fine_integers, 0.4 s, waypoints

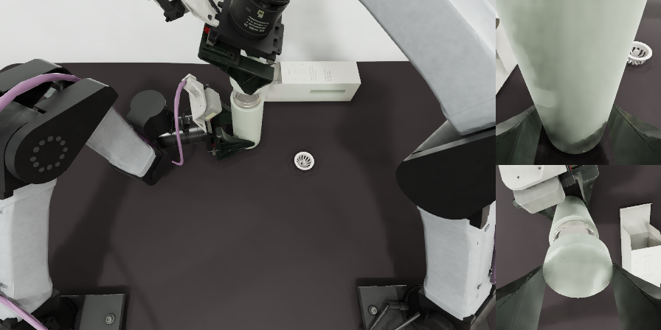R 356 -16 214, 12 35 -93, 99 -15 7, 60. L 354 -14 36, 18 -98 -2, -98 -18 2, 60. Camera 54 0 549, 39 -3 -92, -3 -100 2
35589,-1565,21415,-21963,-19096,-4836,5976,35390,-1375,3587,13653,-11198,13152,6018

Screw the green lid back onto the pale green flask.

35469,-1365,21413,-21863,-19062,-4840,1857,35389,-1374,3583,13655,-11198,13149,1913
